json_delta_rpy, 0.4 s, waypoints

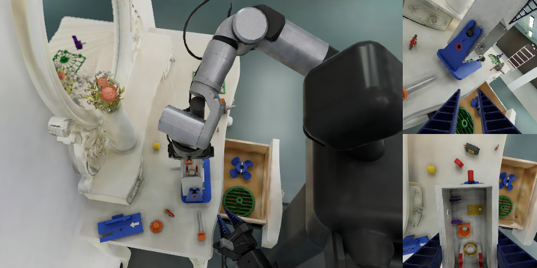R 372 -97 200, 5 -26 -96, -99 -17 -1, 65. L 255 29 71, 60 -79 -16, -55 -54 64, 31. Camera 280 334 1124, 7 -49 -87, -99 -14 0

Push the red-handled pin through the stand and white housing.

{"right": {"position": {"x": 0.1, "y": 5.6, "z": 1.4}, "rotation": {"roll": -0.2, "pitch": -0.2, "yaw": 17.1}, "grip": 0.23}, "left": {"position": {"x": 0.1, "y": 0.1, "z": -0.2}, "rotation": {"roll": -0.4, "pitch": 0.3, "yaw": 0.0}, "grip": 0.31}}
